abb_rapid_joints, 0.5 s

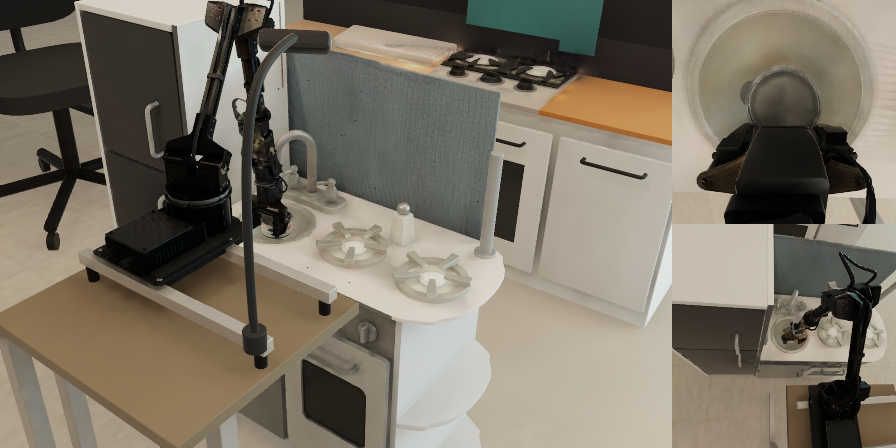R joints 19 40 39 5 11 12, 233 79 9, 0 0 -100, 3 -100 0, 54. Camera -673 -779 732, 69 52 -50, 60 -80 0
MoveAbsJ [19.5,40.2,39.1,5.3,11.2,12.2], vmax, fine, tool0;
g_MoveTo 54.3;

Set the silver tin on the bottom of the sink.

MoveAbsJ [19.4,46.0,36.8,8.0,7.6,9.0], vmax, fine, tool0;
g_MoveTo 42.5;
